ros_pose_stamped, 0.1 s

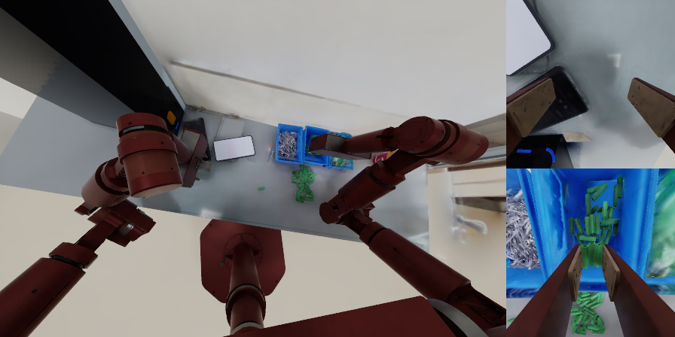R 519 -309 58, 20 0 -98, -26 -97 -5, 18. L 501 116 46, 0 0 -100, -93 37 0, 74. Base. Head -8 80. Camera 396 -12 531, 17 -11 -98, -10 -99 9
right_pose: {position: {x: 0.5192, y: -0.3090, z: 0.0584}, orientation: {x: -0.986, y: 0.131, z: -0.099, w: 0.014}}
right_gripper: {position: 0.0179}
left_pose: {position: {x: 0.5005, y: 0.1161, z: 0.0461}, orientation: {x: -0.560, y: 0.828, z: 0.000, w: 0.001}}
left_gripper: {position: 0.0740}
base: {forward: 0.0000, left: 0.0000, turn_left: 0.000}
head: {pan: -0.139, tilt: 1.394}

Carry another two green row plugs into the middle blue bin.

right_pose: {position: {x: 0.5258, y: -0.3149, z: 0.0420}, orientation: {x: -0.987, y: 0.129, z: -0.097, w: 0.015}}
right_gripper: {position: 0.0108}
